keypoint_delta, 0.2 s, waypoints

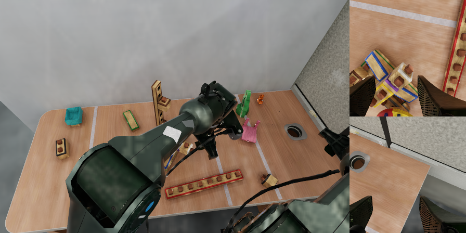R 424 461 207, 44 85 29, 54 0 -84, 56. L 66 520 309, -9 98 18, 32 20 -93, 51. Camera 657, 0 80 60, 100 0 0

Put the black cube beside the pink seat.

R500498500499500504503500496 L523510502554492482502515467
